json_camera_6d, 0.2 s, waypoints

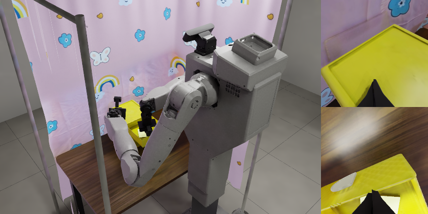R -71 166 1842, 5 82 57, -98 16 -14, 0. L -253 27 1991, 9 -16 98, 99 6 -8, 0. Camera 1379, 0 -83 -56
{"right": {"position": [-0.071, 0.166, 1.842], "rotation": [0.203, 0.549, -0.811, -0.978, 0.160, -0.136], "gripper": 0.000}, "left": {"position": [-0.253, 0.027, 1.991], "rotation": [0.049, -0.985, -0.164, 0.995, 0.063, -0.083], "gripper": 0.000}}

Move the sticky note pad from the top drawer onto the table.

{"right": {"position": [-0.078, 0.146, 1.865], "rotation": [0.198, 0.554, -0.809, -0.979, 0.144, -0.140], "gripper": 0.000}, "left": {"position": [-0.253, 0.027, 1.991], "rotation": [0.049, -0.985, -0.164, 0.995, 0.063, -0.083], "gripper": 0.000}}
